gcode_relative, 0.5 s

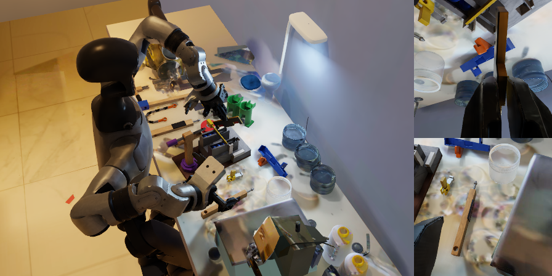R 171 -269 234, 72 34 -60, 41 -91 -2, 81. L 290 11 170, 41 -23 -88, 53 85 2, 6. Camera -43 -771 1028, 22 63 -75, 94 -33 0

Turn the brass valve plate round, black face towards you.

T2 G91 G1 X-1.1 Y-0.3 Z-8.8 A9.4 B6.1 C-15.9 S0.0
